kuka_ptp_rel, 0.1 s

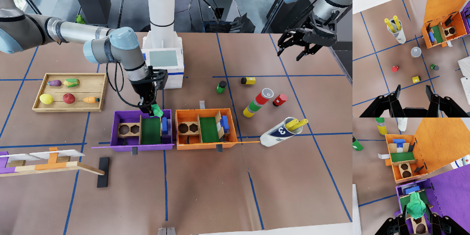R joints 33 -50 97 -77 100 -6, 514 -53 173, 31 22 -93, 93 -25 25, 54. L joints -65 -83 -137 -74 -131 -14, 367 514 316, 1 0 -100, -36 -93 0, 75. Camera 850 -8 793, -43 7 -90, 7 100 5

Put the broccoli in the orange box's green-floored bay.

R: PTP_REL {A1 -0.50, A2 4.30, A3 -5.53, A4 0.90, A5 -1.23, A6 -0.97}
R: GRIP(13.6)
